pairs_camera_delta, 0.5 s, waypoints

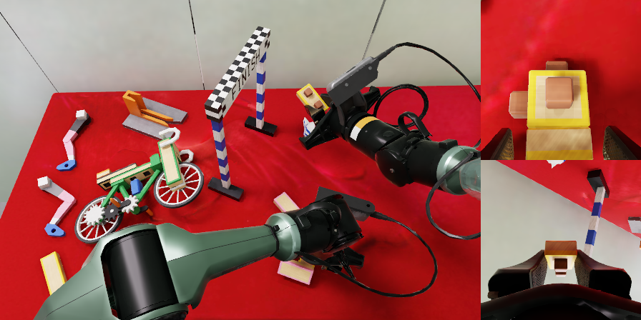R 151 -107 654, -36 -44 82, -81 58 -4, 31. L 133 187 647, 3 52 85, 94 28 -21, 55. Camera 693, -4 -52 -85

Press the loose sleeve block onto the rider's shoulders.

R: position x=+0 y=+0 z=+0 grip=-31 | L: position x=+0 y=+0 z=+0 grip=-55
